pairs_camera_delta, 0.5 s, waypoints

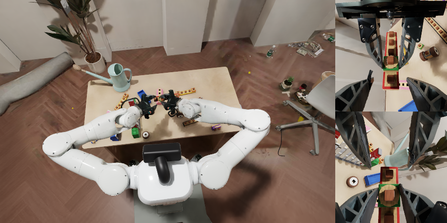R -29 -77 1175, -67 -23 71, -9 -92 -38, 30. L -79 -62 1150, 54 -37 75, 9 92 39, 52. Camera 1304, -2 -46 -89

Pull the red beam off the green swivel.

R: position x=+0 y=-2 z=-1 rotation rx=+0.2 ry=+0.0 rz=+0.1 grip=-30 | L: position x=+22 y=-19 z=+35 rotation rx=+0.0 ry=-0.3 rz=+0.6 grip=-1
